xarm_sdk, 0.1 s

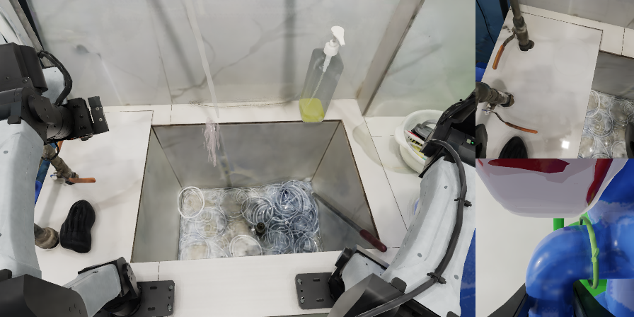R 62 -491 406, -46 -89 1, 0 -1 -100, 25. L 292 309 252, 61 16 -78, 26 -97 1, 98. Camera -117 0 721, 55 -2 -83, -5 -100 0
right.set_servo_cartesian([61.6, -491.2, 405.6, -89.2, 0.2, 152.3])
right.set_gripper_position(217)
left.set_servo_cartesian([292.5, 309.1, 251.6, 179.6, -38.9, 15.1])
left.set_gripper_position(846)

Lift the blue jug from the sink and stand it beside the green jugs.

right.set_servo_cartesian([64.4, -492.8, 402.9, -89.2, -0.8, 152.9])
right.set_gripper_position(0)
left.set_servo_cartesian([292.5, 309.1, 251.7, 179.7, -38.9, 15.0])
left.set_gripper_position(850)
